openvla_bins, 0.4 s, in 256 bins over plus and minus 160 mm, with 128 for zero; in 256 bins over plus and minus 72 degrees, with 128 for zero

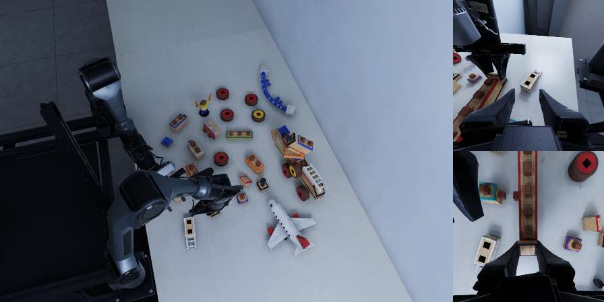R -44 173 1187, -13 35 93, 87 -41 28, 31. L -159 161 1173, 59 81 -1, -77 56 -30, 47. Camera 1129, 0 -56 -83

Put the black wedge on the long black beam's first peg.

128 128 128 128 128 128 48 128 128 128 128 128 128 122
